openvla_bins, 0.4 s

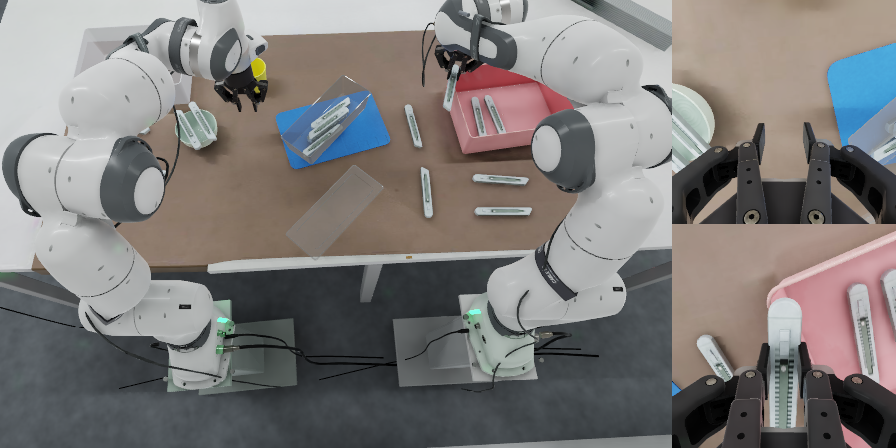R 328 -415 1125, 4 36 93, 97 21 -12, 22. L -246 -325 1121, -1 39 92, 100 0 1, 41. Camera 1026, -2 -37 -93

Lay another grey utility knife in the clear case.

82 130 127 129 136 149 0 82 129 130 127 109 84 119
